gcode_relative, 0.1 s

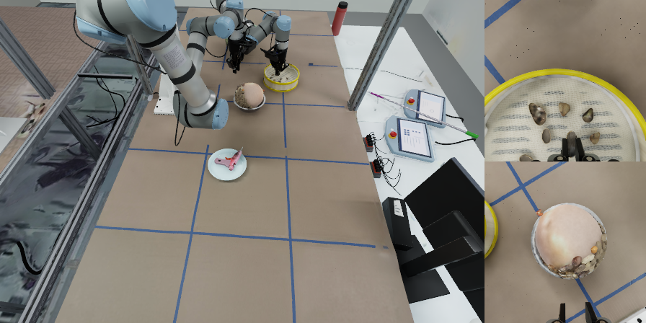R 322 8 211, 0 0 -100, -51 -86 0, 27. L 561 206 61, 0 0 -100, -78 63 -1, 12. Camera 422 -1139 995, -3 58 -82, 100 6 0

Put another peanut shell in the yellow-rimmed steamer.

T1 G91 G1 X0.0 Y0.0 Z0.0 A0.0 B0.0 C0.0 S27.6
T2 G91 G1 X-0.3 Y-0.4 Z-4.5 A0.0 B0.0 C0.0 S0.5
